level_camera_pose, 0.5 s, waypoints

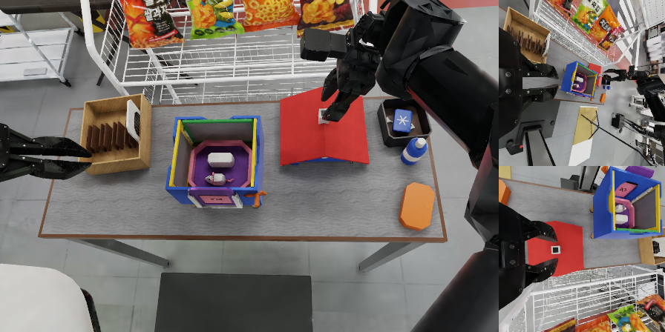R 87 717 423, -34 94 1, 4 0 100, 46. L -370 555 250, 68 71 16, 23 0 -97, 18. Camera 839, -11 92 37, 99 12 0
R522679356466594501504500600046 L408639313568571516523500403018

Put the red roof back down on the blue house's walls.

R522687355466594501504501600046 L408639313568571517523501403019
